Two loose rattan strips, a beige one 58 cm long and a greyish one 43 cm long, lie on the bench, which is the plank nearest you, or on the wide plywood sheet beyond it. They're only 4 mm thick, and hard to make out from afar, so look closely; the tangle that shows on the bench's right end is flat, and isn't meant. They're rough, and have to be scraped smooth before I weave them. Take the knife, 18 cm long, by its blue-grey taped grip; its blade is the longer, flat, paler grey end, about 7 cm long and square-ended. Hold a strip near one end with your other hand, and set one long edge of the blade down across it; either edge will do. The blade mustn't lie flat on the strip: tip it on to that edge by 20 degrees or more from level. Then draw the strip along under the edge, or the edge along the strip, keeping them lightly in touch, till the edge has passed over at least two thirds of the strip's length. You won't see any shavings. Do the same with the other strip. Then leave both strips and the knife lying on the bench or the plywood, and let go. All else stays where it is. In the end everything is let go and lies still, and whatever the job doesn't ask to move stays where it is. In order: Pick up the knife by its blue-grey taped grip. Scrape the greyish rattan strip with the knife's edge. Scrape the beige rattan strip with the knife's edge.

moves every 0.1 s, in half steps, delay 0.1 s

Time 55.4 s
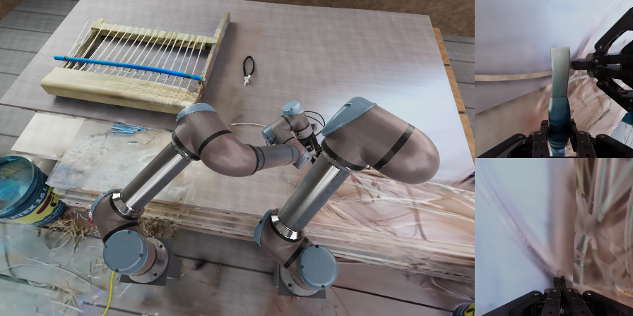C562 R623768391488599503476500403002 L600763377550576457569436467031

R534498479499500496498 L502524499
R551498468498502494498 L503520500
R564496458498502491498 L503516500
R573490453498502491498 L503512500
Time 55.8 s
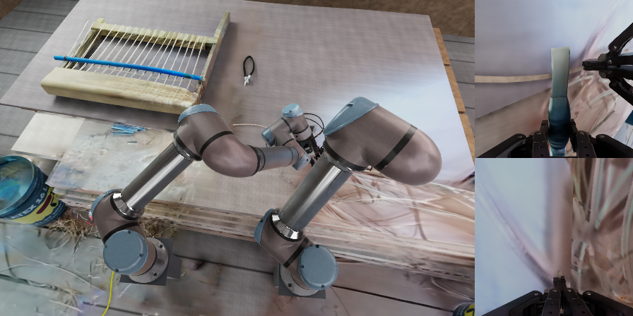C562 R626768389489599502476500403002 L599766377550576457569436467031

R576486451498500491498 L503510500
R576480448498500494498 L503506500
R576476448 L503504500
R573472443
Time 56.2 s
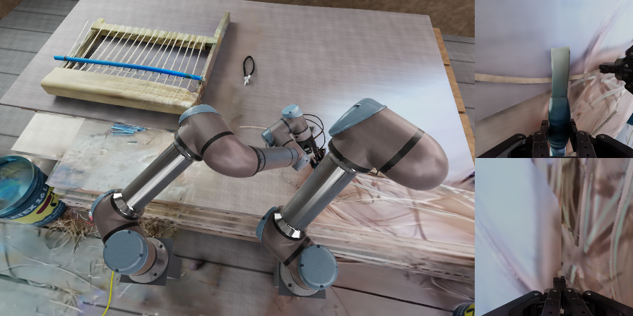C562 R635767383493600501475500403002 L600768377550576457569436467031

R570472440
R569470439
R568470437 L500502500
R570470437
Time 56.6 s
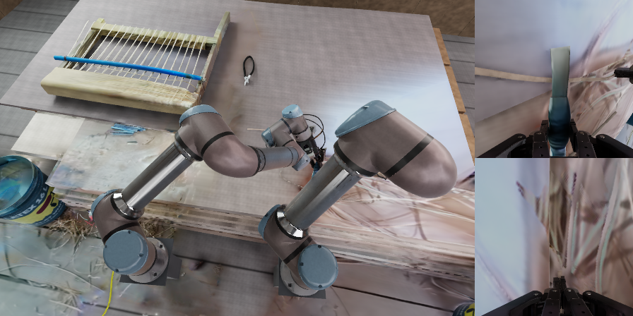C562 R643764376493600501475499403002 L600768377550575457569436467031

R569470439
R571470442
R573470443
R574470445
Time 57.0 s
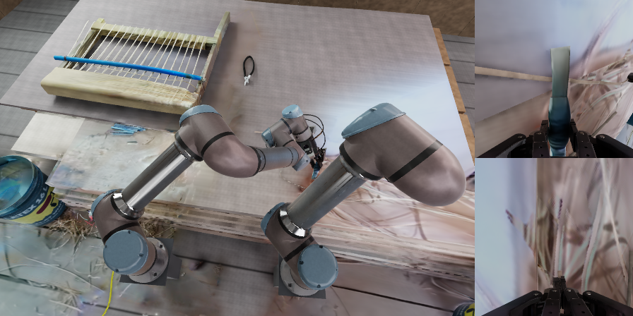C562 R651761368493600501476499403002 L600768377550575457569436467031

R575468447
R573470448
R572470449 L499502498
R561474458
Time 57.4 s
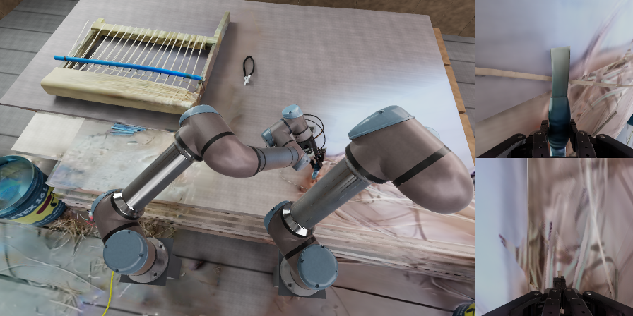C562 R659758362493600501475499403002 L600768377550576458569436467031

R550478466
R536484477
R523488487
R512492496
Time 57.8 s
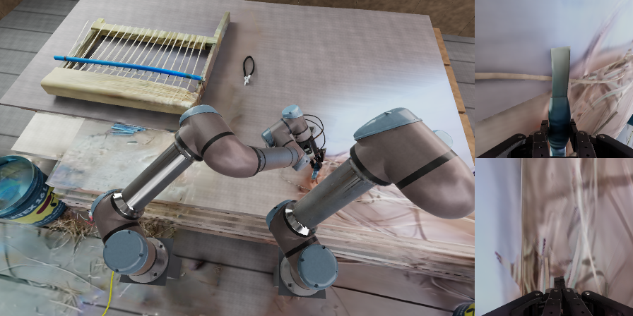C562 R666755357493600501475499403000 L600768377550576457569436467031

R507494499
R506496501
R500500500
hold
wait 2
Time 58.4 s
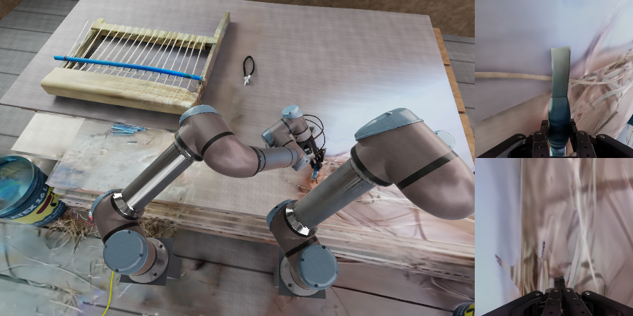C562 R667755357493600501475499403000 L600768377550576457569436467031

hold
hold
hold
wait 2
R499504506500498500514
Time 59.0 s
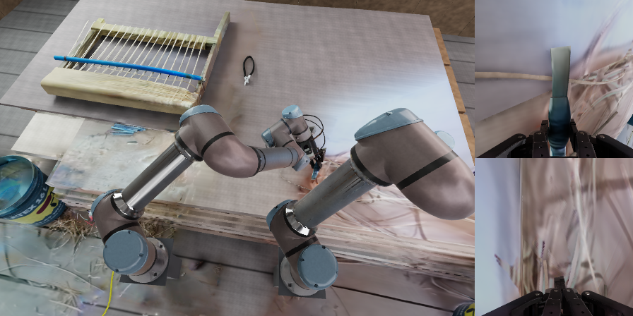C562 R666755357493600501475500403000 L600768377550576457569436467031

R499508511499496498500
R496520521498492494515
R495532532498488491515
R493548536497488490510
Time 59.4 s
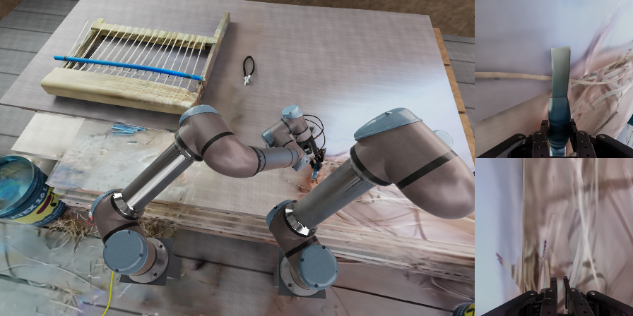C562 R666756358494600501477500403012 L600768377550576457569436467031

R491560535497486490506
R492568526498490491506
R494572518498492494506
R496566511
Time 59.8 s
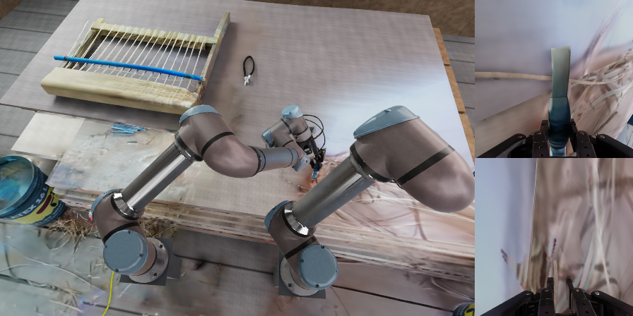C562 R666761362498600500481500402019 L600768377550576457569436467031

R496558505
R498544501
R497532500
R499522498
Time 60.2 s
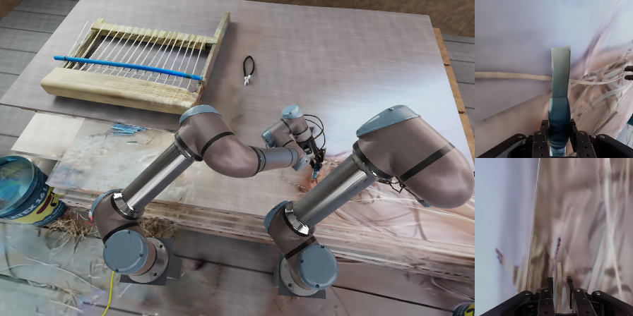C562 R665768363500600500483500401021 L600768377550576457569436467031

R499514498
R499510498
R499506498
R499506498
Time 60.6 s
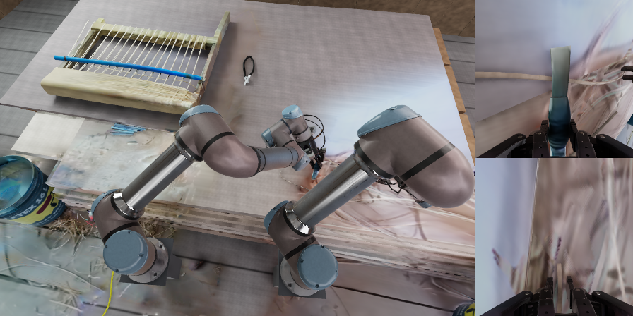C562 R665770363500600500483500401021 L600768377550576457569436467031

R500504500
hold
hold
hold
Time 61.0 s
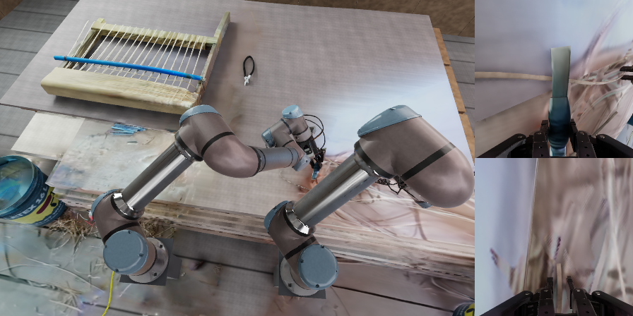C562 R665771363500600499483499401021 L600768377550576457569436467031

hold
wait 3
R500500500500500500479 L500498500
R500500500500500500479 L500496500
R500500500500502500479
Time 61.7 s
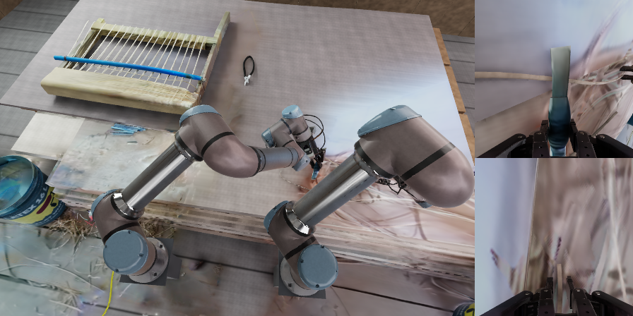C562 R665771363500600499484499401021 L600768377550576457569436467031

hold
R500500500500500500492
hold
hold
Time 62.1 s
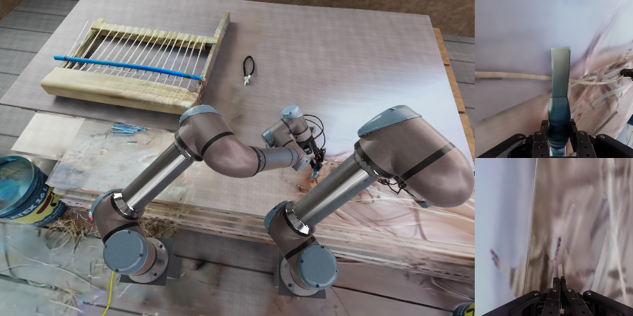C562 R665771363500600499483499401003 L600768377550576457569436467031

hold
hold
hold
hold
hold
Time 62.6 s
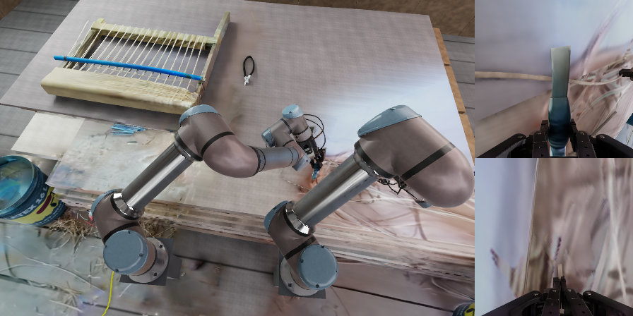C562 R665771363500600499484499401003 L600768377550576457569436467031

hold
R500488497501502502497 L498502501
R502476496501502504497
R505444494502506509497 L500502500
R510414490504508512497 L500502500
R510392487504510515497 L500504500
R512376486504510518497
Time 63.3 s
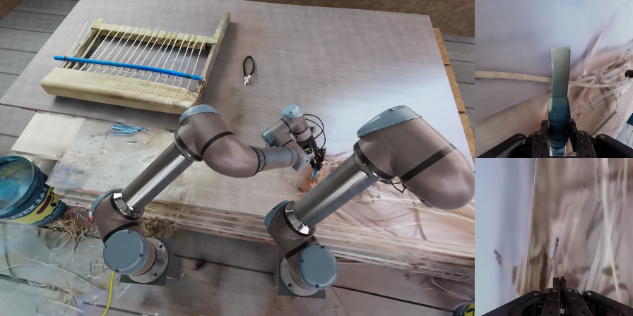C562 R665766362497600500482499402003 L600768377550576457569436467031

R519378482505512519497
R528384481505514519497
R538394478506516518497 L500504500
R547402476506518518497
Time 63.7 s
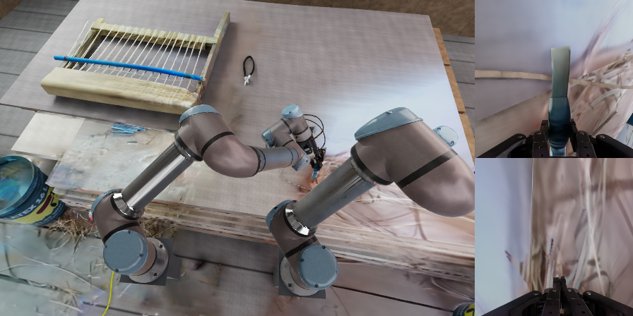C562 R668752360489599502477499403003 L600768377550576457569436467031

R553408474505518516497
R557412476505518516497
R558416477505518516497
R561418480507516515497
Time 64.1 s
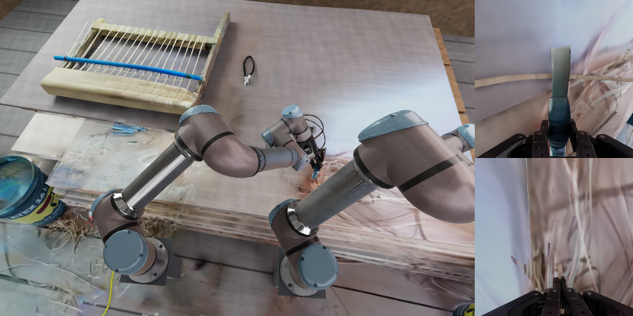C562 R673741358482598505471499404003 L600768377550575457569435466031

R552432485505514514497
R540446489506510511497
R527466492503508508497
R516480495501504504497
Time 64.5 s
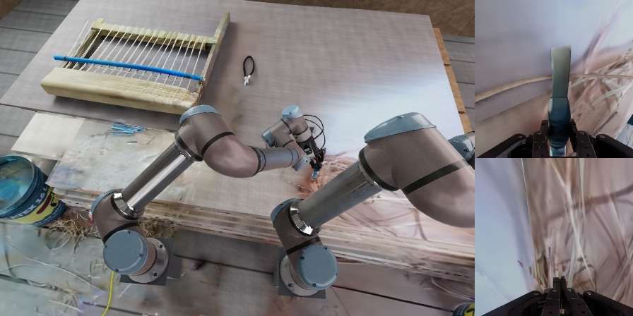C562 R680732356477597508465500406003 L600768377550576457569436467031

R510490497
R506496498
R504498499
hold
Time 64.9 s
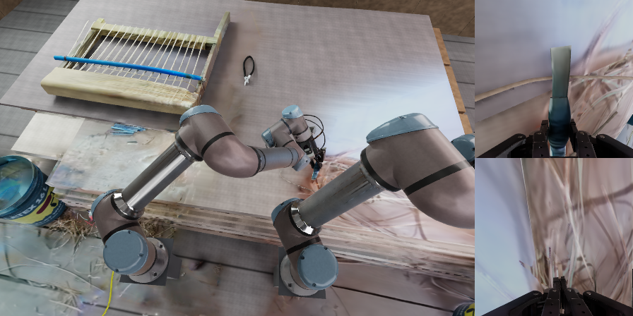C562 R681730356475597509464499407003 L600768377550576457569436467031

hold
hold
hold
hold
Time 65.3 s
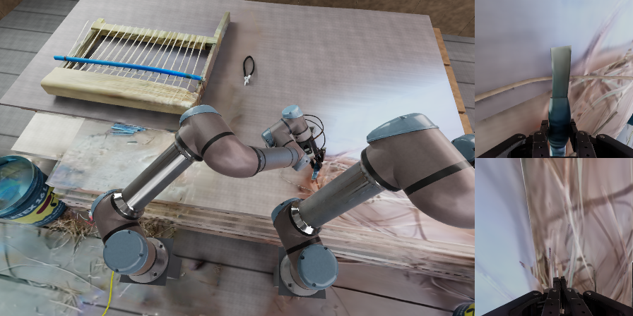C562 R681730355475597509464499407003 L600768377550576457569436467031

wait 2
L500498500
L500498500
R503494500501502502497
R506486501502502503497
R514462502506506511497
R524442504507510515497
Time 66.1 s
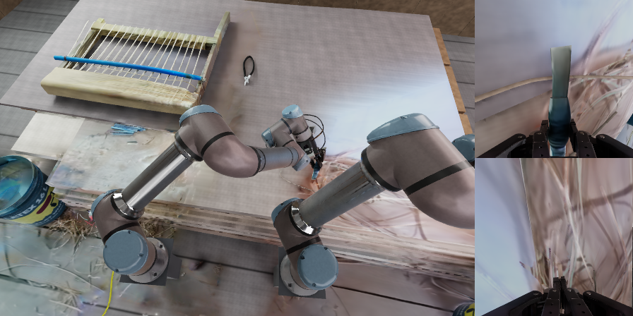C562 R682730355475596509463499407003 L600768377550576458569436467031

R533422507509514521497
R539410508510516523497
R547408512511516524497
R552412515511514524497
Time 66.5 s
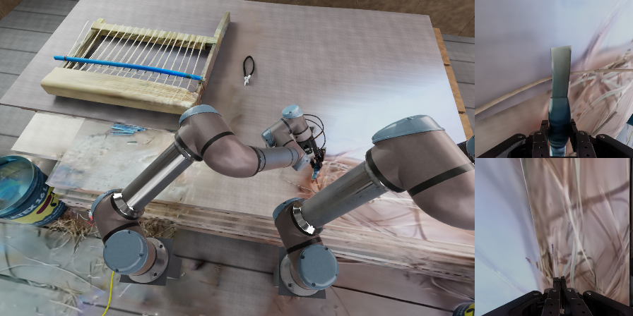C562 R685722356469594514459500409003 L600768377550576458569436467031

R560422519510510520497
R566432522509508518497
R559448520508506514497
R551458516506504511497
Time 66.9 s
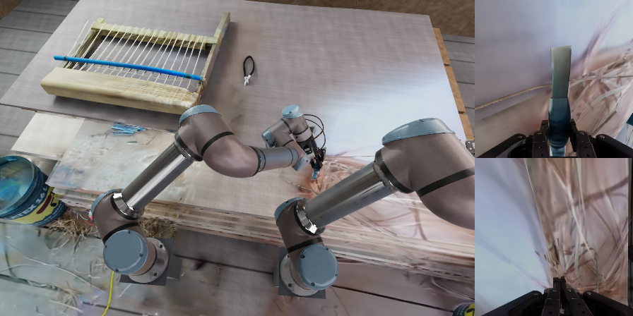C562 R692712358461590519455499411003 L600768377550575457569436467031

R534474511503504508497
R521484507
R511492504
R504496502
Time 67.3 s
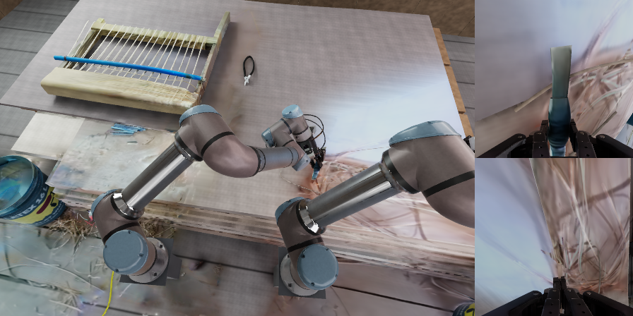C562 R697708359458588521453499412003 L600768377550576457569436467032

hold
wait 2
R505504494500498497497
R509510485
R522524463495496491497 L500496500
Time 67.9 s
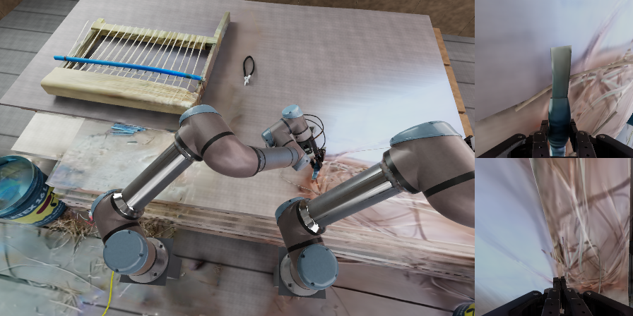C562 R698708360458588522453499412003 L600768377550576457569436467032

R533538441493494485497 L500494500
R547556418490490480497 L500480500
R557566400488488474497 L500468500
R564588390487486470497 L491454512502500506490
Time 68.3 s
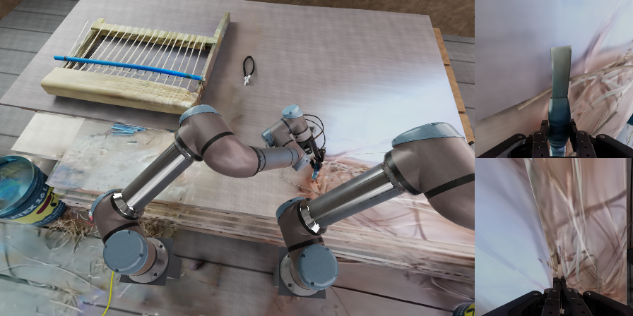C562 R701713354462591519455500411003 L600768377550576457569436467032

R570604385485486468497 L484444525505502509490
R574630387486484465497 L463454554509504521490
R576650390485482464497 L450460582513506530490
R574664397485482461497 L431474610519508541490
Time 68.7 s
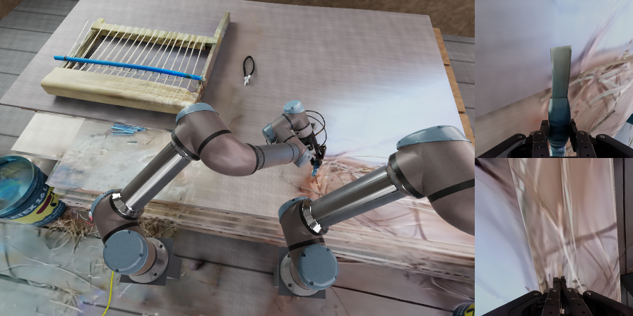C562 R710725340473596512460500408003 L598763380546578458572439465032

R571676402485482464497 L417486631524510550490
R565674411486484465497 L407494644526512556490
R560670420488486469497 L398502653527514560490
R550654433489488473497 L394508654525514562490
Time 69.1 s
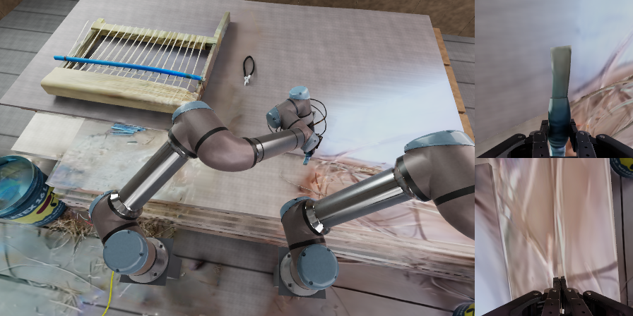C562 R719745329488599505467500406003 L589761395528589465580458458032

R539640446493490478497 L394508656525514562490
R529612462495492484497 L403512642524512557490
R519590472496494488497 L412518627522510551490
R512562483497496492497 L431528597518508539490
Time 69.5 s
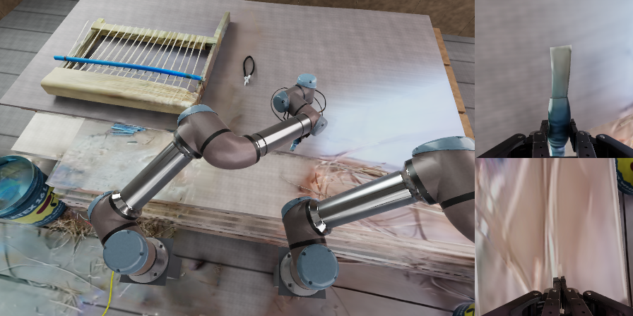C562 R724762322497600501471500404003 L577763413503596474585484450031

R505542491 L450536572512506529490
R502526493 L469538545508504517490
R499514496 L482536526505502509490
R499508498 L490528513
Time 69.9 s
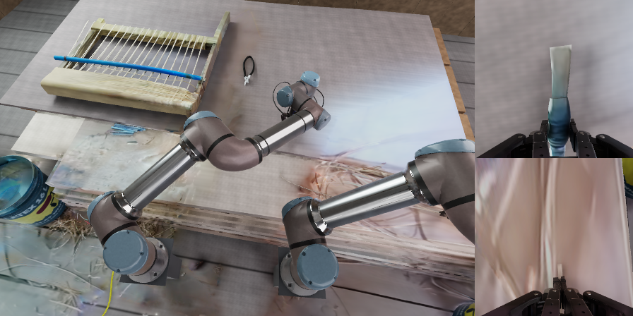C562 R725768321500600500472500404003 L570767423489597479585498447031

R499504498 L495520506
L498512504
L500506503
L498504501
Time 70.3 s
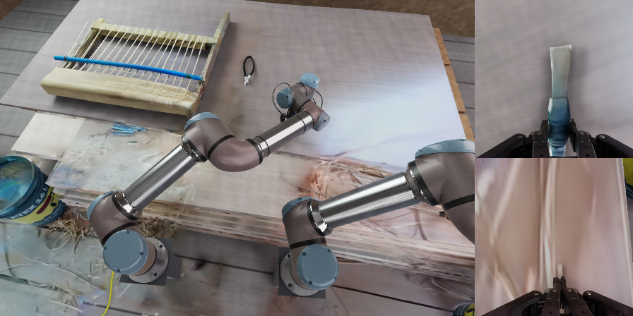C562 R725769320500600500472500404003 L569770424488597480585500447031

hold
hold
hold
hold
hold
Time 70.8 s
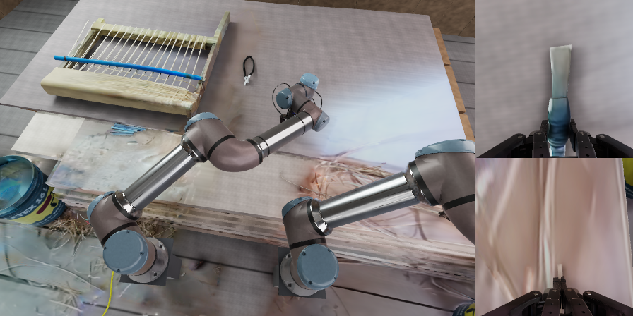C562 R725769320500600500472500404003 L569770424488597480585500447031

hold
L503496500
L503496500
R500500500500500500519 L503496500500500500517
R500500500500500500519 L503496500500500500517
R500488500500500500523 L500486500500500500520
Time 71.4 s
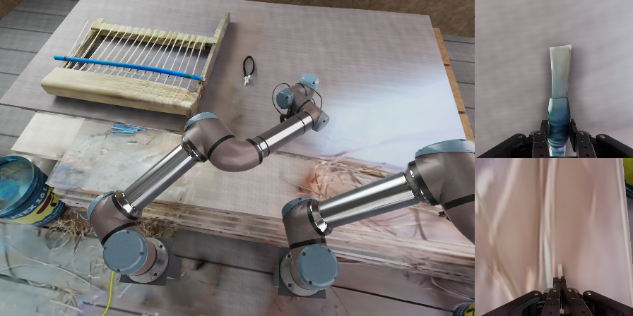C562 R725769320500600500472500404003 L569770424488597480585500447031

R500476500500500500523 L500478500498500501520
R500446500500500500521 L497448492498500501523
R503416500500500500513 L494420489500500500510
R503380500500500500524 L488384481500500500518
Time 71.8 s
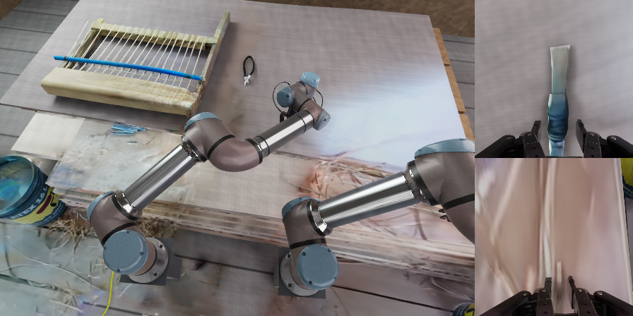C562 R725766320499600500472499404025 L569767424487597480585500447051

R503352500500500500523 L483354472500500500518
R502344499500500500525 L481352466500500500519
R500348500500500500524 L479354463500500500518
R500374500500500500516 L481382466500500500511
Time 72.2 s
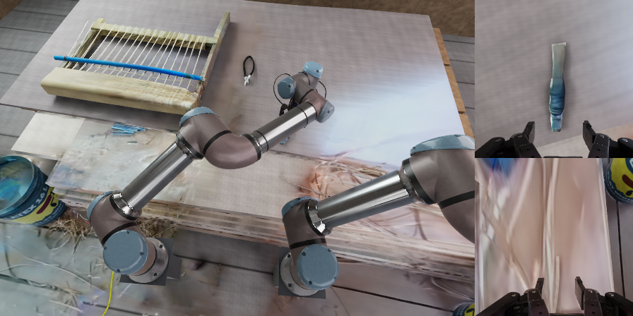C562 R725751320499600500472499404047 L568751422488597480585500447069

R500400500502500499513 L483410472498500501510
R500434500502500499506 L490442480
R500458500 L495468486
R502476499 L497484490
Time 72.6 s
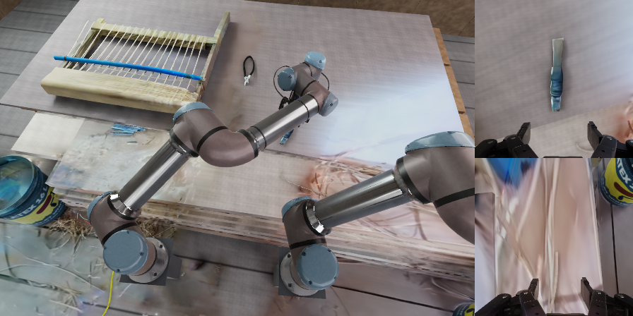C562 R725738320499600500472500404060 L566739418488597480585500447079

R502486499 L498494494
R502494499 L500496497
hold
hold
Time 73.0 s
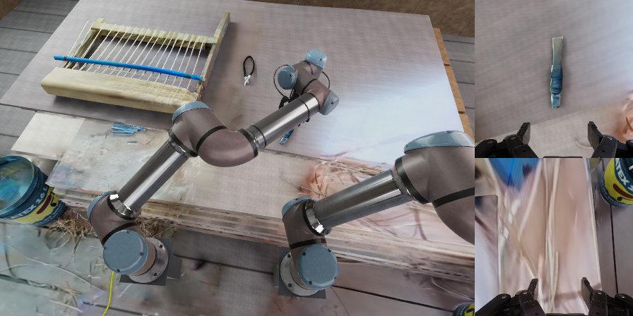C562 R725736320499600500472500404061 L565737418487597480585500447079

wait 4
R500504500
R498504501
hold
hold
hold
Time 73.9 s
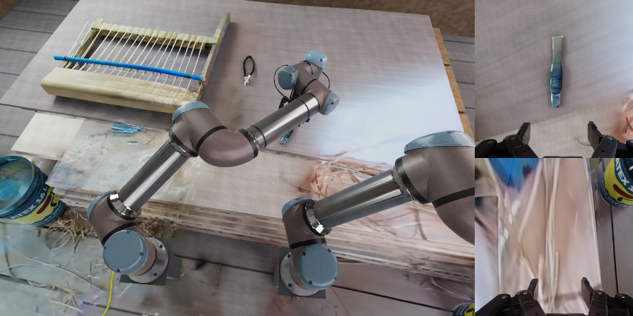C562 R725736320500600500472500404061 L565737418487597480585500447079

hold
hold
hold
hold
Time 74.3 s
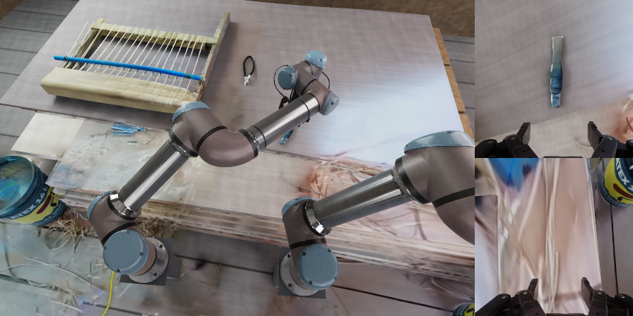C562 R725736320499600500472500404061 L565738418487597480585500447079

hold
hold
hold
hold
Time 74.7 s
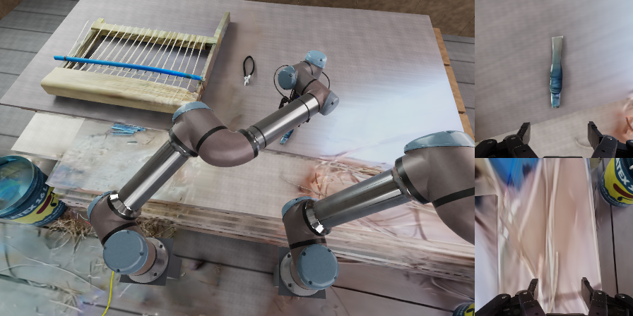C562 R725736320499600500472500404061 L565737418487597480585500447079

hold
hold
hold
hold
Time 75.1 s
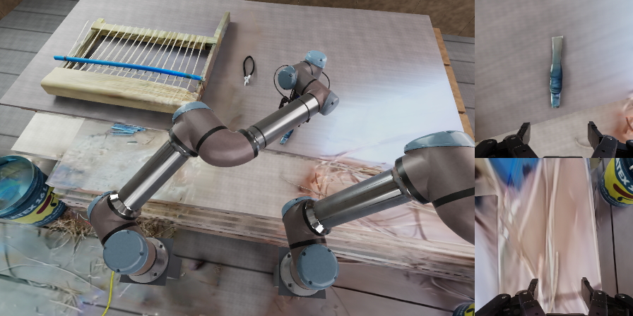C562 R725736320499600500472500404061 L565737418487597480585500447079

done
